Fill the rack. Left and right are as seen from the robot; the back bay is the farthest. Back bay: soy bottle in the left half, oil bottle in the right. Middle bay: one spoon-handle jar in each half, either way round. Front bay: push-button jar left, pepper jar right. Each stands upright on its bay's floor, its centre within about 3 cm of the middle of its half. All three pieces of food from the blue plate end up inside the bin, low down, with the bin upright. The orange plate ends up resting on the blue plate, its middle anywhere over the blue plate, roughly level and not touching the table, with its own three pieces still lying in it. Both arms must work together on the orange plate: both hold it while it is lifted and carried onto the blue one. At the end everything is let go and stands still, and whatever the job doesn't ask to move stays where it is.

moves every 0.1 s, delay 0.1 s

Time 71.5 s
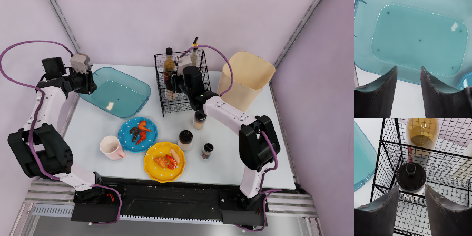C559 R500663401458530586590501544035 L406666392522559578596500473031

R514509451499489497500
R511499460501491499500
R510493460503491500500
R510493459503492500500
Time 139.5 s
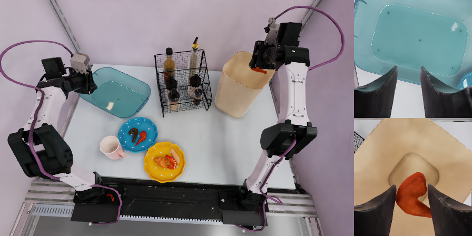C559 R586640406497562579600505500042 L406666392522559578596500473030

R496489501502494504490
R492487500503494504490
R490485499504494504490
R488484499505494503490
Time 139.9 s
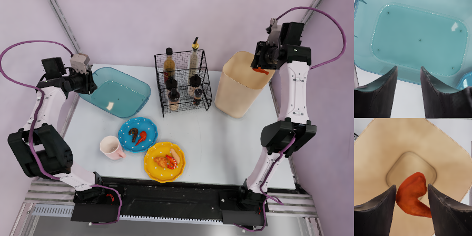C559 R588641406497563577600505500042 L406666392522559578596500473030

R488484499505495503490
R489483499505495503490
R490484499505495503490
R491484499504496502490
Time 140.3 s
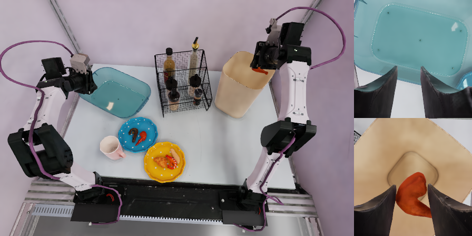C559 R587641406494563577600507502042 L406666392522559578596500473030

R494485499504498501490
R497487499504499500490
R499495499
R501497498
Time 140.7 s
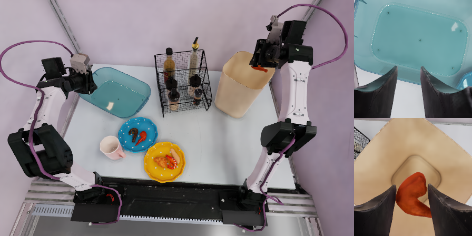C559 R586638406491560579600508505042 L406666392522559578596500473030

R501498498
R501498499
hold
R501502501
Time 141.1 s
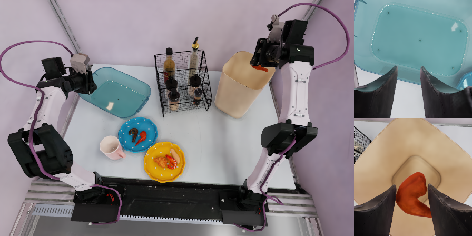C559 R585636406491559580600508505042 L406666392522559578596500473030

R501504501
R501504501
R501504501
R501502501
